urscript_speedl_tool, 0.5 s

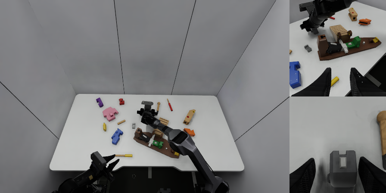R 43 936 631, 6 70 72, 100 0 -9, 54. L -126 755 224, 62 44 65, 72 -1 -69, 22. Camera 970, 2 77 63, 100 -2 0

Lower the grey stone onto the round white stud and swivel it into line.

speedl(in_tool([0.000, 0.000, 0.016, 0.00, 0.00, 0.00]), a=5) # right
rq_move(116) # right
speedl(in_tool([0.000, 0.000, 0.000, 0.00, 0.00, 0.00]), a=5) # left
rq_move(202) # left
